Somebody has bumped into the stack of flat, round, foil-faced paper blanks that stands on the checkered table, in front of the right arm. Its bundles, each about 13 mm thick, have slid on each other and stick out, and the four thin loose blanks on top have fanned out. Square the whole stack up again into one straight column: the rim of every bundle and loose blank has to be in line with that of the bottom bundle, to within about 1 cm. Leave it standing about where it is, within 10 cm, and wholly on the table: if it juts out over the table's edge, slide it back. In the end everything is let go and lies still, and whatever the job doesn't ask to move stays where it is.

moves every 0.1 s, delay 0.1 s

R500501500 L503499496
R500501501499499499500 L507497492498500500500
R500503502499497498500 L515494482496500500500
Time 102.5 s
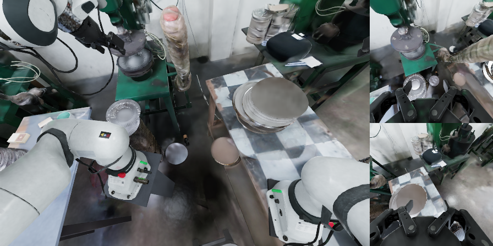C561 R623580338513587549597499476090e570539195 L421586379509590542597501477090e403538232

R500505503498495497500 L524490472494500499500
R500507505497491496500 L532484465494500498500
R500509507496489495500 L535480461494500498500
R501511509495486493500 L536478458494500498500
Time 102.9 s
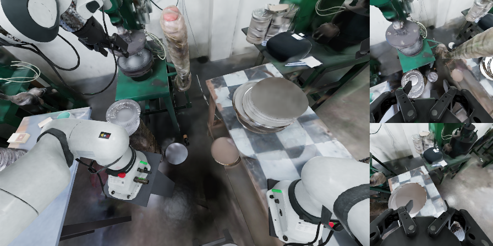C561 R622582338512587547598497482090e571538196 L427586372509593535597499477090e402539231

R502512511494484492500 L535478457494500498500
R503514513494481492500 L535479457494499498500
R503515515493479491500 L534480457494499498500
R504516516492477491500 L534481457494499498500
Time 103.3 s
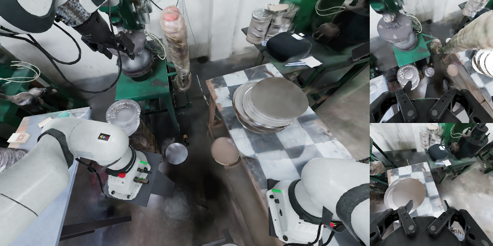C561 R622587340511590543599489498090e575535199 L437582362510596528597497477090e401542229

R504517518492475490500 L534481457494500498500
R504516519492474491500 L534481457494500498500
R505516519492474491500 L534481457494500497500
R505515520492474491500 L534482458494499497500
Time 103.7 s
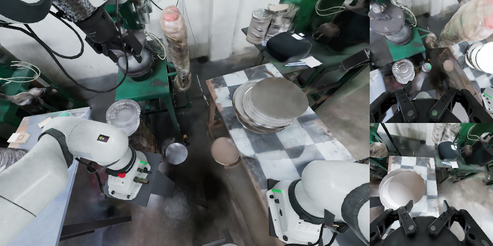C561 R622594344509592538595481524090e582530203 L446578351511597520597494477090e399543228

R505515520492474491500 L534483458494499497500
R505515520492473491500 L535486459494500497500
R505515520492473492500 L536489459495500497500
R506516520492473492500 L538496463496501496500
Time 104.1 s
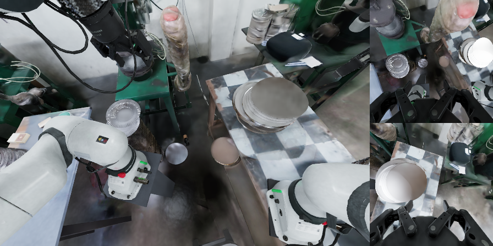C561 R621600347507595532584478549090e588524210 L456575340513598514597490478090e398543228

R506516520492473492500 L540501465498502495500
R506516521492473493500 L540509470500502494500
R506516521492473493500 L540515474502502493500
R507517521493473494500 L539521479504502491500
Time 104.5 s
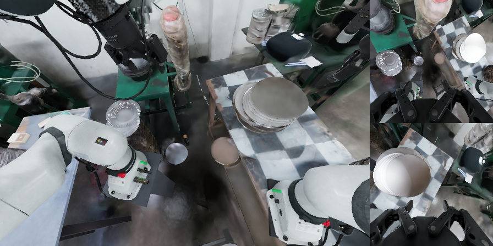C561 R621606351504597525566478572090e593520219 L469577332517598510596486475090e396544228

R507517521493473494500 L538526483505502490500
R507517521493473494500 L536529485506502489500
R507517520493472494500 L535530486507502489500
R506517521493472495500 L535530487507502489500
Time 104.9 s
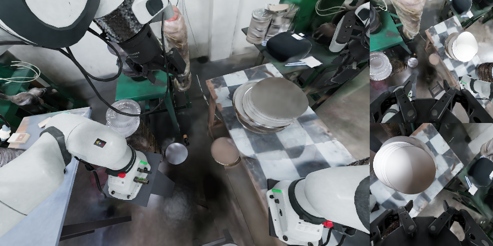C561 R622612355502598519544482588090e597516228 L481584329525596512593479471090e394546227

R507517521493472495500 L535529487508502490500
R507518521494472496500 L535528488508502490500
R507518521494472496500 L535528488507502490500
R506518521494472497500 L534527489507502489500
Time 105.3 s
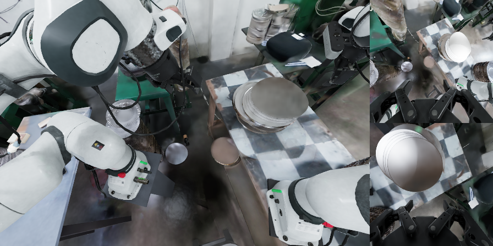C561 R622619359501599512517488598090e600514239 L493593326534593516590473466090e390549227

R505518521494473498500 L533527489507502489500
R504517522494474499500 L533527490507502490500e490510497
R502517522495475500500 L534527490507502490500e494505500
R501515521495477501500 L535527491507503491500
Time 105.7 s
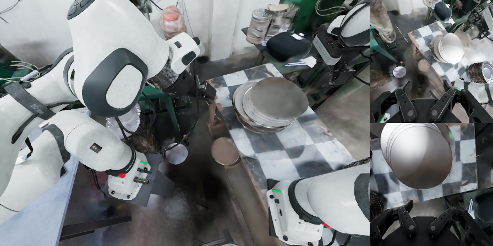C561 R623625362501600506490494599090e600513249 L504601322543588521586467462090e388550227

R501514520496478501500 L536528492506504491500
R501511518497482502500 L536529491505505492500
R501509516497485502500 L534528491504505493500
R500505513498489502500 L527523492503504495500e514475513
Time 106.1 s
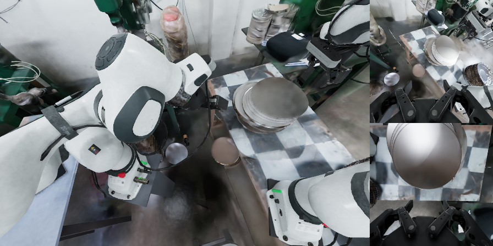C561 R623630365500600501470499596090e599513258 L514609320551582526582462457090e389548228

R500502511499492502500 L523520493502503496500e516477511
R499500509500494502500 L520515495502503496500
R499499508500495502500 L519511496502503496500
R498499507500496502500 L518508496502503497500
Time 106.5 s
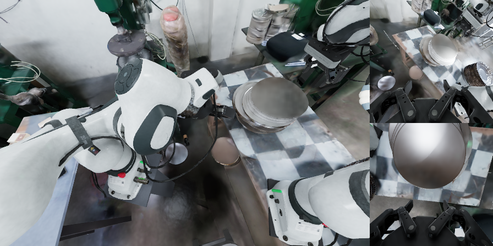C561 R624631367500600499464501593090e598513261 L519615319554580527580461455090e393543231

R498499507500497502500 L517506496501502497500
R498499507500497502500 L516503497501502497500
R498499507500498502500 L515503499501502498500
R499498507500498502500 L514503500501502498500e516493501
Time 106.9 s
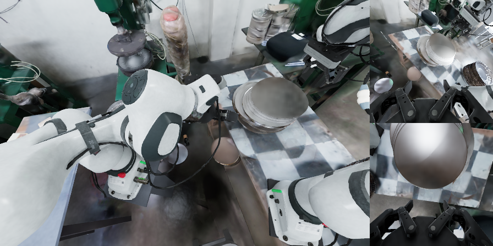C561 R624632367500600499462501592090e598513262 L522617317556578527579460453090e395540232

R499498507500498502500 L514503500e517494500
R499498507500498502500 L513502501501501498500
R499498505 L511499502
R499499503 L509498502
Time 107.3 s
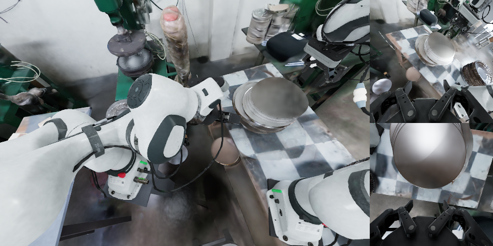C561 R624631369499600500460500592090e597513263 L524619317557578527578460452090e398538233

L507497502
L506497502
R500500498 L506497502
L505498502
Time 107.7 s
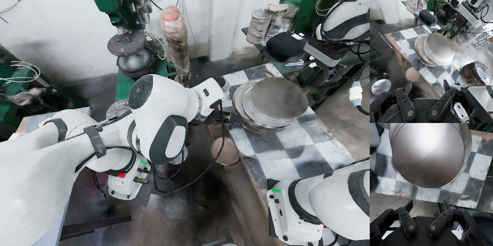C561 R623631369499600499460501592090e597513264 L525618317558577527578459452090e399538233

L504499501
L502500500
hold
hold
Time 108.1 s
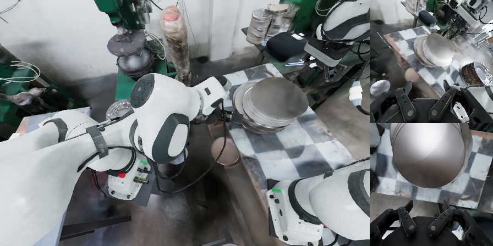C561 R624631369499600499460501592090e597513264 L526618317558577527577459452090e400537233

hold
hold
R498504501500498500500 L499501500501500500500
R497508502500497500500 L499502501502501500500
R494519506500492500500 L498507502504502500500
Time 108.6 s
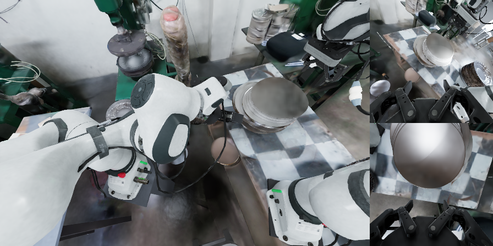C561 R623632369498600499459501591090e597513265 L526618317558577527577459451090e400537233

R492531510500489500500 L497511504505503501500
R490542514501485499500 L495519507508504503500
R489549516501484498500 L493524510509505504500
R485543510501487498500 L491531512512506505500
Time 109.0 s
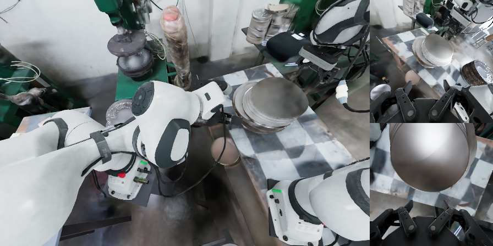C561 R620639371497600498447500585090e595514271 L526621318559575530575463445090e403536233

R482533504501491498500 L490535513513507506500
R482519499501495499500 L491540514516508507500
R484509495502497500500 L494541515517509507500
R487503494503499500500 L497541517519510507500
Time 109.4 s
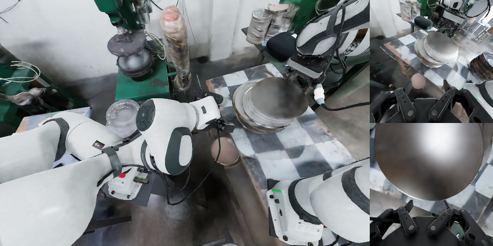C561 R616647372499600496441503580090e591515278 L523634321558573536572476435090e412537232

R489501493503500500500 L499539521520511507500
R488500491503500500500 L504534525520513505500
R487499490503500500500 L508531530520514503500
R486498489504500500500 L515526534518515500500
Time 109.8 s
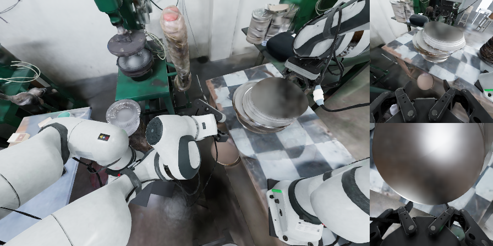C561 R614648372499600495440503580090e591515278 L522649323556573538564490424090e423550223

R486498488504501500500 L520524537516516499500
R486498488504501500500 L524519536512516497500e530599473
R486497488503501499500 L525516534510515497500e532585484
R489497490503501499500 L520507527507510497500
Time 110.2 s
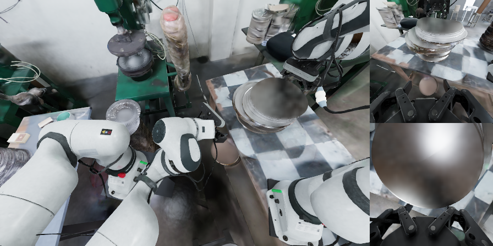C561 R611648370497600496439502579090e591515276 L526659330563569536552497414090e431572214

R489497490503502498500 L517505522506509498500
R491497490503502498500 L516505516504508498500
R492497490503501498500 L512503512503507498500
R491497489503501498500 L510503512503506498500
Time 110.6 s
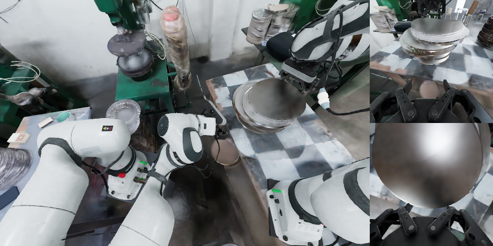C561 R609648369497600496440501580090e592515274 L531663334567566533545498411090e439582214

R491497489504501498500 L509502513503506498500e515519503
R492497490504501498500 L507500512503505499500e513514503
R491497490503501498500 L506499511502504499500
R490497489503501498500 L505498510502503499500
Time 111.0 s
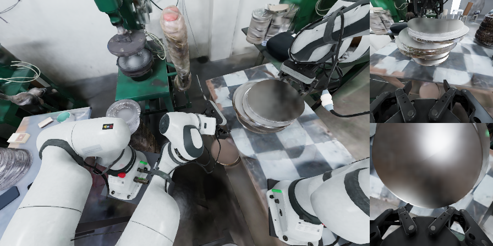C561 R607648367496600496440501580090e592514273 L533665336569565531541500409090e443584215

R492497490503501497500 L504498507
R491497490503501497500 L502497506e504505501
R491497489503501497500 L501496505e503503501
R491497490503501498500 L501496505
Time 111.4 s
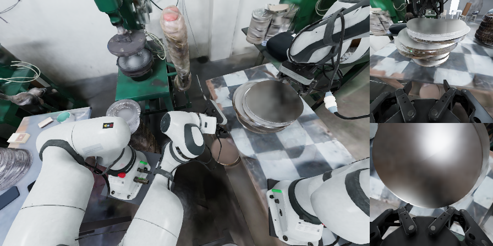C561 R606648366497600496440502580090e593514272 L533665337570565530540500408090e445584215

R492497490504501498500 L500496504
R494497492504501498500 L500496504
R495498493504501498500 L500496503
R496498493503501498500 L500495502
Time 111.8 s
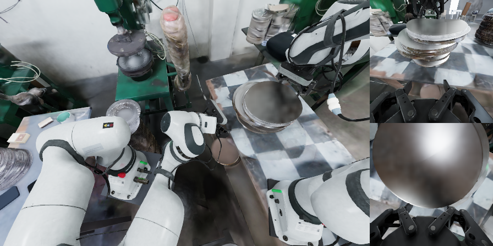C561 R605648365497600496440501580090e593514271 L534665337570565531540501408090e445584216

R496498494503501498500 L500495502
R497498494503501498500 L499496502
R497498494503501498500 L498497502
R497497494503501498500 L497499502
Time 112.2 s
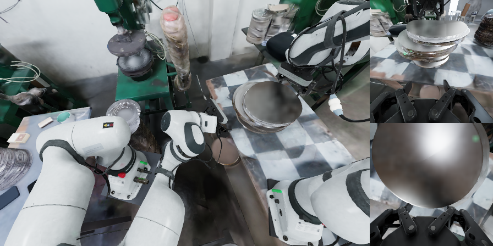C561 R604648365498600497440501580090e593513270 L534664338571564530539500408090e446584216

R497497495 L497499501
R499498497 L498499501
R501499499
R503500500
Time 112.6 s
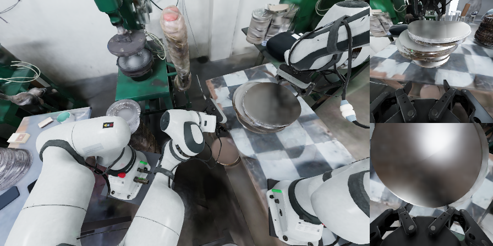C561 R603647364498600500440499580090e594513267 L534664338571564530539500408090e446584216

R503501501
R503502501
R503501501 L500500498
R503502501 L500500498
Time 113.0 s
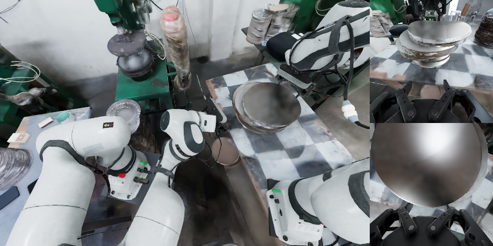C561 R603647363498600500441499580090e595513266 L534664338571564530539501408090e446585216

R502502501 L500500498
R501502501 L500500498
R501502501
R501502501
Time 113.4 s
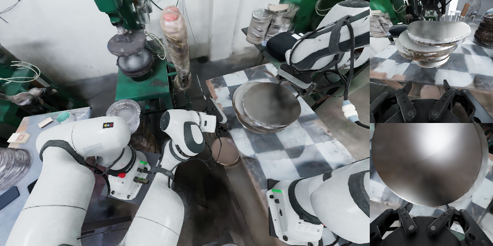C561 R603647363498600500441499580090e595513266 L534664338571564530539501408090e445585216

R501502501
R502501501
R501501501
R501500502
R501500502
R505500503 L500500499500499500500
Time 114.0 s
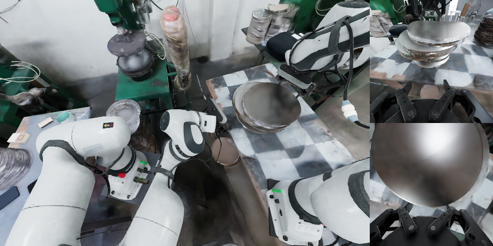C561 R604648363498600499441500580090e594513267 L534664338571564530539500408090e445585215

R510500504 L501499498500498500500
R520500504500503500500 L503498494500495500500
R530500503500506500500 L505496491500493501500
R530500495500513501500 L511495484500489501500
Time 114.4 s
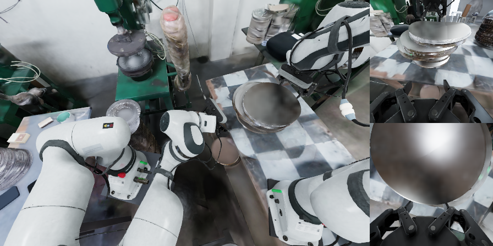C561 R607648364499600499443501582090e594513268 L533663338570564533542500409090e443584215

R526500487500520501500 L516494479500487501500
R518500479500525501500 L522492473499484500500e495469503
R510501473501527501500 L524493469498481500500e504456509
R504501467501528502500 L526493468497479501500
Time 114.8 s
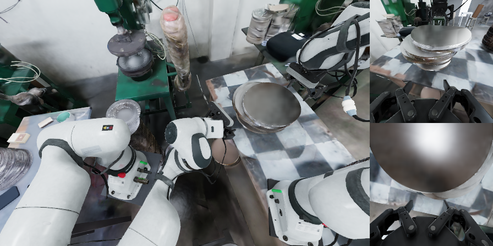C561 R616650361501600497462503592090e595513267 L538659333564562545556502417090e439582214

R500498464502528502500 L527494469496478501500
R497496463504528503500 L527494472495480501500
R494494463505528503500 L528494478494481500500
R490494462505528503500 L526493486493484500500
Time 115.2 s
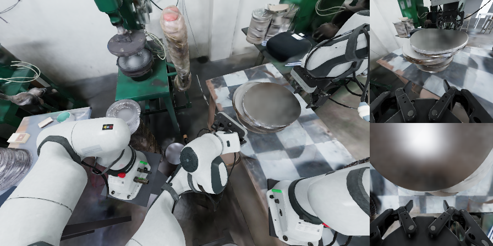C561 R619651351501600495490505599090e597513262 L543658324554561558571505430090e443571218

R488494462505528503500 L526491490493486500500
R485495463505527502500 L522490494493490500500
R484496463506527502500 L519489495494492499500
R483496467506524502500 L515488496495496499500
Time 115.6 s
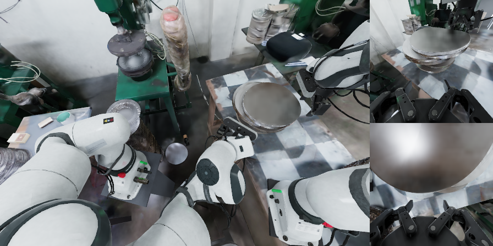C561 R619652341500600495518504598090e598512253 L546658322547563562579502439090e454558228

R483496471506521502500 L512489496497498500500
R480495483505514502500 L511489496
R477494493505508502500 L510490497
R477494500505504502500 L511489498
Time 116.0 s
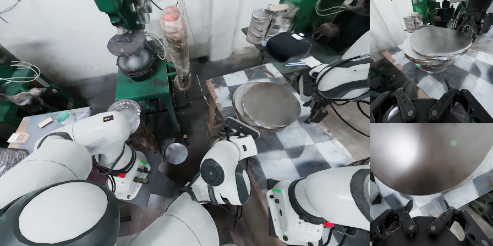C561 R616652335500600497534503594090e597513246 L547658322546564562580501440090e457555232

R477495503504502502500 L511488499
R478496503504502502500 L511489499
R478496503504501502500 L508491499
R478497503504501503500 L505494497
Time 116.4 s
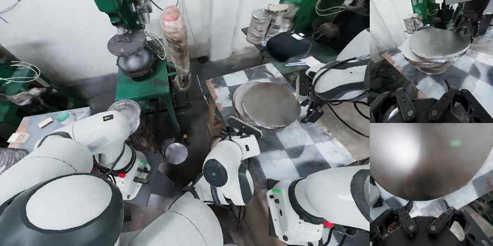C561 R613651336501600497535502594090e597513245 L549656322545563563580502440090e458553234

R478497503504501503500 L501498496
R478497504504501503500 L499501495
R477497505504502503500 L497503496
R477497506504502504500 L497504499
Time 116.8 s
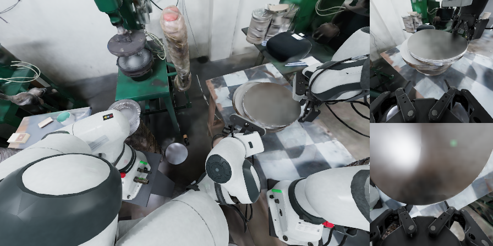C561 R611651337502600498535502594090e597513245 L550654321546565560580499440090e459550237

R477498506503502504500 L497503502
R477498507503502504500 L497501503
R477498507503502504500 L498501504
R477498508503502504500 L498501504
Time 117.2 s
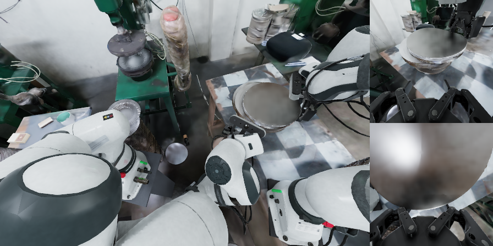C561 R608651338502600498534501594090e597513245 L550655321545566560580500440090e459550237

R477498509503502504500 L498500504
R478498509503502505500 L499500503
R478498510503502505500
R479499510503502504500
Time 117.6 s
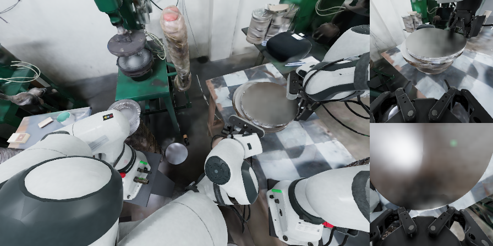C561 R606651339502600498534501594090e596513245 L549655322545565561580501440090e459551236

R480499511502502504500
R480499511502503504500
R482499510502503504500
R484499510502503504500
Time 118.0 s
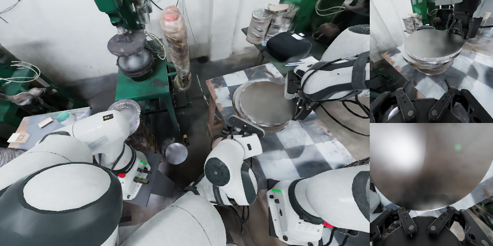C561 R604651339502600499534501594090e596513246 L549655322545564562580501440090e458552235

R486499509502502504500
R486499509502502504500
R486499509502502504500
R486499509502502504500
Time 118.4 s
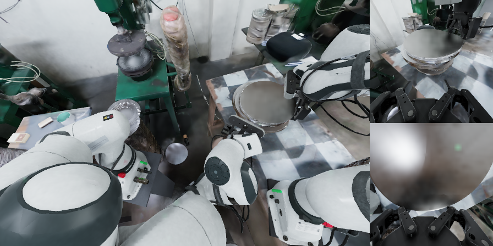C561 R604651340501600499535501594090e596513246 L550655322546564562580501440090e458552235

R488499508502502503500
R493499505
R497500502
hold
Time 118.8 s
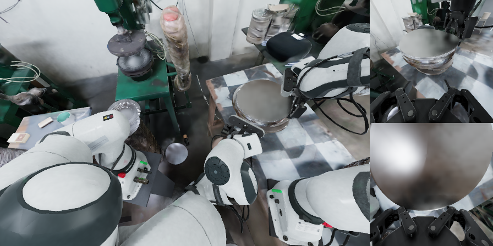C561 R600650342498600500536500593090e596512247 L550655322546564562580501440090e458552235

hold
R501500499
R501500498
R501500498
R501500499
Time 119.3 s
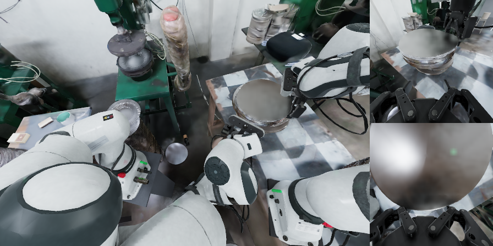C561 R601650342498600501537500593090e597512247 L550655322546564562580501440090e458552235

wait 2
R501500498
R500500498
R505500495 L500500499499500500460
R510500491 L501500499499500499460
R520501493501494501500 L502500498498499499460
R530502494503488503500 L503499498497499499460
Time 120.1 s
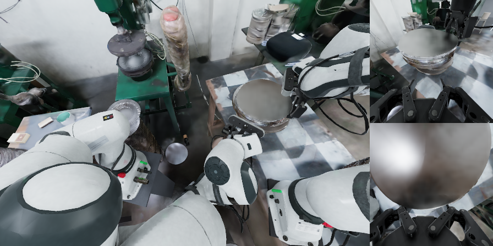C561 R602651342498600501537500593090e597513247 L550655321546564561580500440058e458551235

R532502505504481505500 L504498497496498498460
R530502515506477507500 L506498496495497497460
R522503526505474508500 L509498495493497497469
R517504534504473508500 L511499494491496496484
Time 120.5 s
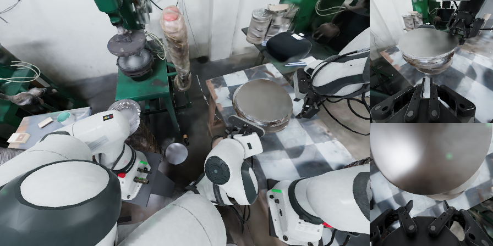C561 R610651344489599505519497598090e600513249 L550655321546565560581497441006e458550236

R514505540503472507500 L514499492490495495495
R513507542501472507500 L517498491489495494500
R511508542500472507500 L519497490488494493500
R509508541498471507500 L521497490487493492500
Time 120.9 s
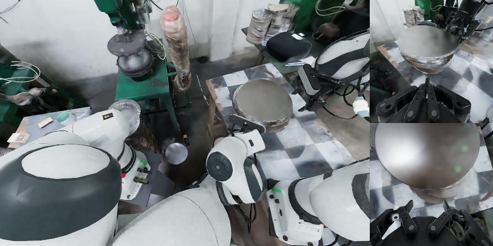C561 R612652354477597507495492600090e599513261 L552655319547568556583488446001e460547240

R507507542497471507500 L523497490486493491500
R504507542496471507500 L524497490485492490500
R500507542495471508500 L526496490485492489500
R496508541495471508500 L526496490485492488500
